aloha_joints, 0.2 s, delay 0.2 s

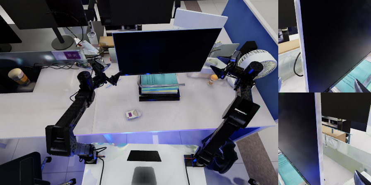R joints -33 114 89 33 -86 8, 486 -401 305, 59 81 -2, 81 -59 -4, 88. L joints -3 79 53 25 38 1, 426 179 302, 76 -64 -5, -64 -77 4, 87. Camera -129 20 957, 52 2 -85, 3 -100 -1
[-0.051, 1.384, 0.923, 0.433, 0.659, 0.012, 0.99, -0.576, 1.995, 1.558, 0.576, -1.501, 0.145, 1.00]

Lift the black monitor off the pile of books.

[-0.053, 1.391, 0.929, 0.439, 0.633, 0.010, 0.99, -0.575, 1.996, 1.558, 0.577, -1.506, 0.151, 1.00]
